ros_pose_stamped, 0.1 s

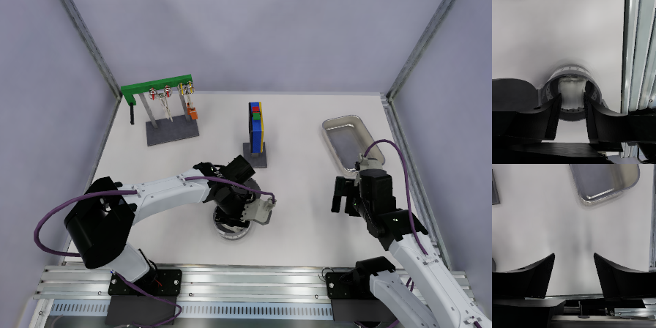R 223 -283 104, 71 -4 -71, -6 -100 0, 84. L 181 58 59, -11 -37 -92, -96 28 0, 42. Camera -110 12 854, 52 2 -85, 2 -100 -1
right_pose: {position: {x: 0.2231, y: -0.2835, z: 0.1037}, orientation: {x: 0.923, y: -0.028, z: 0.383, w: 0.010}}
right_gripper: {position: 0.0838}
left_pose: {position: {x: 0.1808, y: 0.0584, z: 0.0593}, orientation: {x: 0.587, y: -0.786, z: 0.118, w: 0.157}}
left_gripper: {position: 0.0424}

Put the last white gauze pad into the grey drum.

right_pose: {position: {x: 0.2233, y: -0.2834, z: 0.1039}, orientation: {x: 0.923, y: -0.029, z: 0.383, w: 0.010}}
left_pose: {position: {x: 0.1821, y: 0.0596, z: 0.0585}, orientation: {x: 0.592, y: -0.783, z: 0.117, w: 0.151}}
left_gripper: {position: 0.0541}
